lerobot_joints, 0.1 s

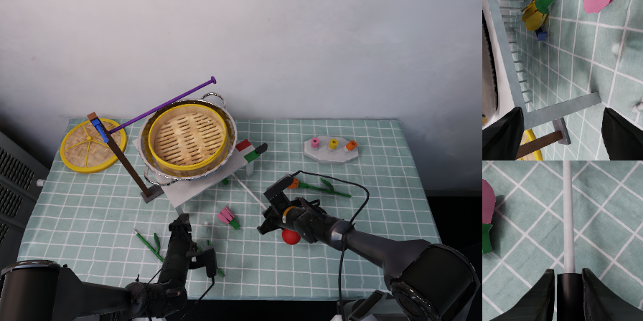R joints 38 90 -35 1 7 -1, 265 -92 59, 40 32 -86, 61 -79 -1, 18. L joints -81 87 -20 79 56 -59, 208 137 95, 83 2 -56, -56 -3 -83, 59. Camera -17 -15 849, 50 1 -87, 1 -100 0
{"right_j1.pos": 38.1, "right_j2.pos": 89.5, "right_j3.pos": -34.7, "right_j4.pos": 0.9, "right_j5.pos": 7.3, "right_j6.pos": -1.5, "right_grip.pos": 18, "left_j1.pos": -80.5, "left_j2.pos": 87.0, "left_j3.pos": -20.2, "left_j4.pos": 79.5, "left_j5.pos": 56.1, "left_j6.pos": -59.4, "left_grip.pos": 59}

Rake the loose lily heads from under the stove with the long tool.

{"right_j1.pos": 36.9, "right_j2.pos": 83.7, "right_j3.pos": -28.0, "right_j4.pos": 3.4, "right_j5.pos": 6.9, "right_j6.pos": -4.5, "right_grip.pos": 0, "left_j1.pos": -80.5, "left_j2.pos": 87.0, "left_j3.pos": -20.2, "left_j4.pos": 79.5, "left_j5.pos": 56.1, "left_j6.pos": -59.4, "left_grip.pos": 59}
